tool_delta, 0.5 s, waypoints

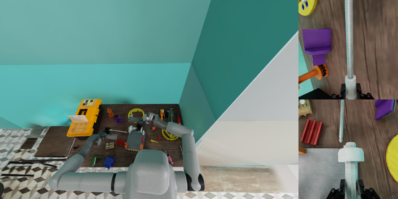R -142 1064 504, -50 86 6, 13 0 99, 24. L -440 1130 521, 11 73 68, -11 69 -72, 18. Camera 1192, -1 77 64, 100 1 0

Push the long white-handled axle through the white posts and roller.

R500500500500500500476 L500486511504497498482
